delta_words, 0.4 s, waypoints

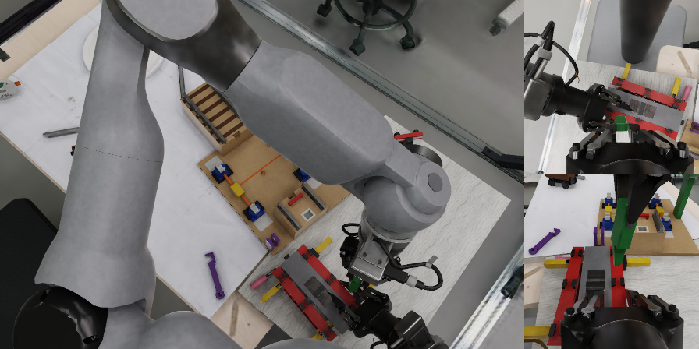R 147 963 142, -51 64 57, 75 0 67, 30. L 163 826 133, -4 98 -20, -88 6 48, 16. Camera 1016, 0 93 37, 100 0 0

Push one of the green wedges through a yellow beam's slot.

R right 0 tipaway 0 close 10 L left 73 down 59 near 61 tipaway 10 cw 18 tipright 4 close 16
